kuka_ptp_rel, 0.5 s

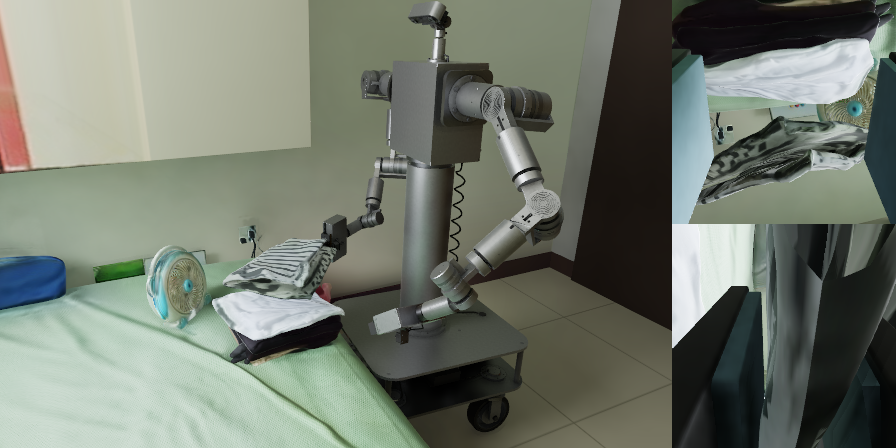R joints 95 -98 34 36 35 46 63, 370 -106 248, 85 52 -8, 4 8 100, 13. L joints -97 -42 132 -64 -132 46 -52, 372 427 250, 34 -73 -59, 94 28 19, 40. Camera 855 1408 923, -33 -88 -34, -94 35 0

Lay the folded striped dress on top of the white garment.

R: PTP_REL {A1 0.15, A2 0.09, A3 0.46, A4 0.27, A5 1.26, A6 -2.66, A7 1.35}
R: GRIP(0.0)
